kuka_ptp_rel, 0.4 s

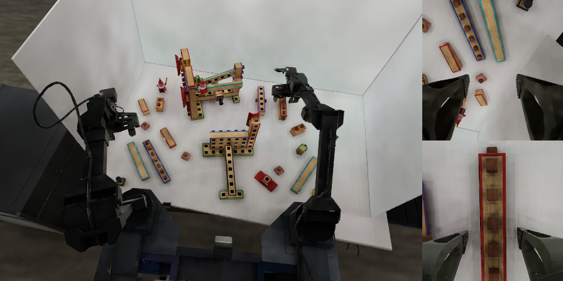R joints 0 54 -33 0 53 2, 609 -270 30, 25 1 -97, -4 -100 -2, 62. L joints 18 -29 41 -1 69 0, 226 360 254, 16 5 -99, -30 95 0, 55. Camera -197 31 996, 50 3 -87, 7 -100 1

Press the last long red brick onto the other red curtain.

R: PTP_REL {A1 -0.04, A2 1.37, A3 -0.97, A4 -0.06, A5 -0.43, A6 -0.25}
R: GRIP(61.0)
L: GRIP(55.1)
